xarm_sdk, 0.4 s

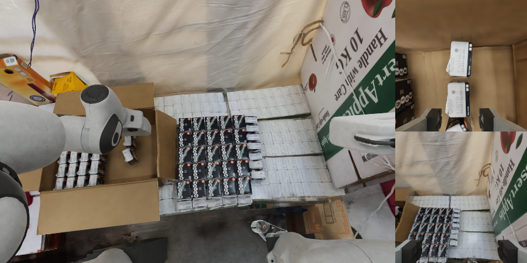R 237 -271 560, 55 0 -83, 0 -100 0, 78. L 448 250 108, 0 2 -100, -5 -100 -2, 38. Camera 111 12 859, 40 -3 -91, -9 -100 0
right.set_servo_cartesian([236.7, -271.4, 560.1, -179.9, -33.5, -0.2])
right.set_gripper_position(850)
left.set_servo_cartesian([447.7, 249.9, 107.8, -179.1, -0.1, -3.1])
left.set_gripper_position(419)

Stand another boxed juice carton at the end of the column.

right.set_servo_cartesian([236.8, -271.4, 560.1, -179.9, -33.4, -0.1])
left.set_servo_cartesian([452.9, 253.1, 91.8, -180.0, -0.1, -1.6])
left.set_gripper_position(437)
